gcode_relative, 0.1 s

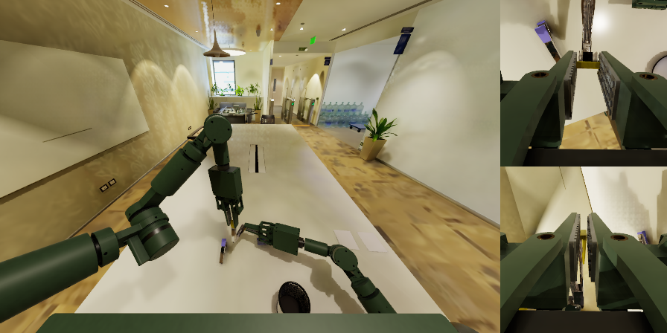R 489 9 98, 39 91 -14, -27 -3 -96, 6. L 436 62 206, -14 -8 -99, -38 -91 13, 19. Base. Camera 106 -1 646, 85 0 -52, 0 -100 0

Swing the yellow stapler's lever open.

T1 G91 G1 X0.0 Y0.0 Z0.0 A0.0 B0.0 C0.0 S0.0
T2 G91 G1 X-11.8 Y5.2 Z-0.3 A0.3 B0.9 C0.1 S13.0
